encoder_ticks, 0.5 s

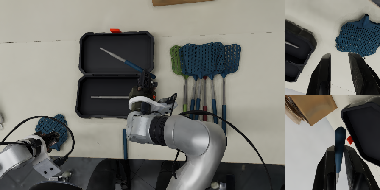R joints -114 -48 114 -25 -82 -28 66, 368 -77 155, 92 0 -40, -35 49 -80, 12. L joints -51 113 -54 -48 17 -8 -52, 198 199 106, 29 0 -96, -47 87 -14, 23. Camera 145 -201 864, 22 17 -96, 2 -98 -17
756,1498,3341,1769,1112,1735,2799,12,1468,3337,1431,1505,2238,1958,1452,23

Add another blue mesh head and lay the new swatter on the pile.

757,1498,3339,1768,1111,1736,2800,0,1557,3397,1333,1438,2411,2012,1526,24
